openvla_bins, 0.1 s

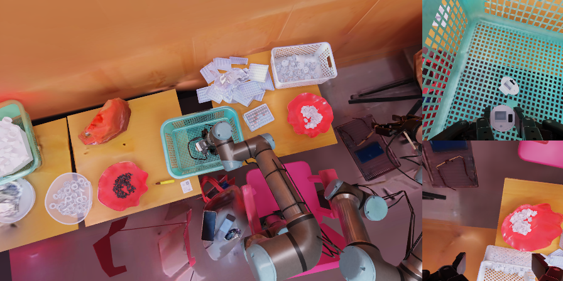R 691 -79 960, -16 -30 94, -94 33 -5, 87. L -20 25 1209, -21 21 95, -48 -87 8, 35. Camera 1249, 0 -16 -99

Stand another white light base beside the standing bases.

128 128 128 128 128 128 255 146 123 115 134 124 101 0
